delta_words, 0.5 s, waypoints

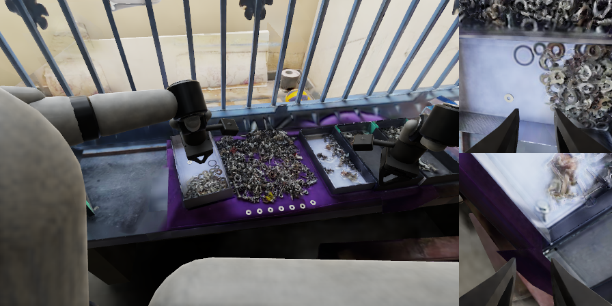R 410 475 365, 0 100 1, 47 -1 88, 32. L -80 466 434, 4 98 19, 32 16 -93, 32. Base. Camera 549, 0 72 69, 100 -1 0

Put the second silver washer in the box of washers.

R tipaway 0 close 1 L right 116 down 6 near 106 tipnear 8 cw 6 tipleft 3 open 1 B500500500
